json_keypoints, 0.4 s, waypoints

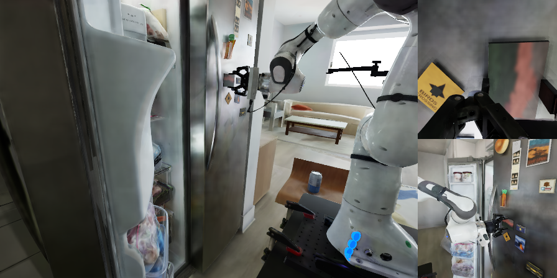R 613 -267 1224, 100 0 0, 0 -3 100, 60. Camera 79 651 1241, 55 -78 -30, -81 -59 3
{"arm": {"points": [492.6, -267.6, 1223.9, 612.7, -266.1, 1184.0, 612.5, -268.6, 1264.5]}}

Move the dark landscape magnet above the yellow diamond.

{"arm": {"points": [490.4, -269.3, 1223.4, 610.3, -268.8, 1190.7, 610.5, -270.8, 1255.5]}}
